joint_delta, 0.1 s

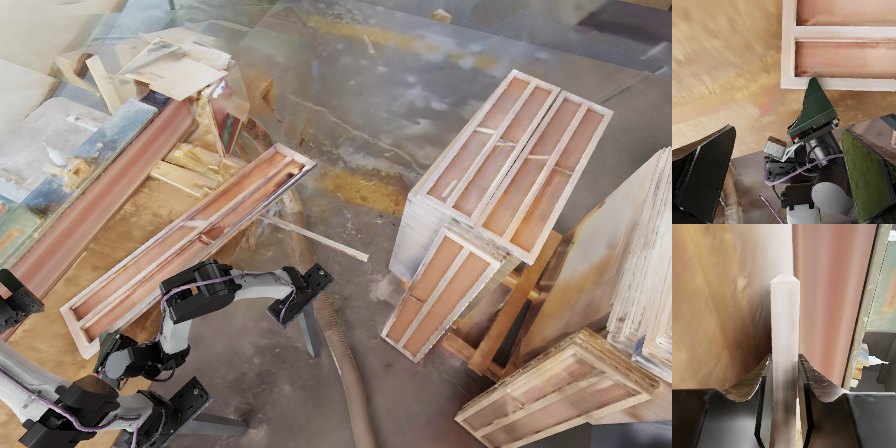R joints 76 128 65 44 42 -71, 263 227 64, 83 51 -24, 26 4 96, 18. L joints 11 85 110 -86 5 9, 278 272 309, 50 0 -87, 1 -100 0, 87. Camera -335 -32 1060, 35 -36 -86, -72 -69 0

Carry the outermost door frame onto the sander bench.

R498501501507495494482
